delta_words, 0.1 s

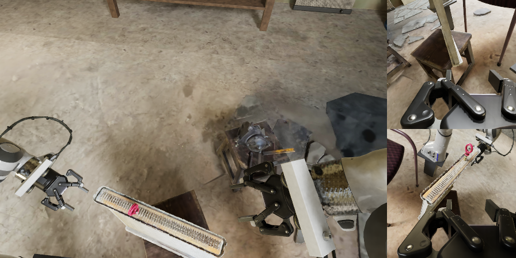R 99 486 149, -74 67 7, -21 -33 92, 65. L -420 807 256, 76 53 -37, -56 24 -80, 72. Camera 978, 0 81 58, 100 0 0

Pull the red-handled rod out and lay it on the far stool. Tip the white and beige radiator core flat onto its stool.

R left 79 down 3 near 21 tipnear 9 cw 12 tipleft 12 close 2 L right 53 down 49 near 17 tipnear 14 ccw 5 tipright 9 close 1
